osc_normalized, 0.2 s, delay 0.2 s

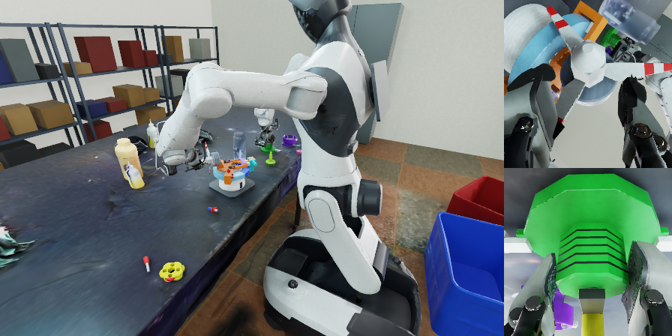R 429 -358 37, 0 -26 -97, 100 -1 0, 50. L 442 250 185, 25 -78 -58, 55 -38 75, 46. Camera -279 985 684, 46 -75 -47, -85 -53 0

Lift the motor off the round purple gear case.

[0.000, 0.000, 0.000, 0.000, 0.000, 0.000, 0.78, 0.000, 0.000, 0.000, 0.000, 0.000, 0.000, 0.23]
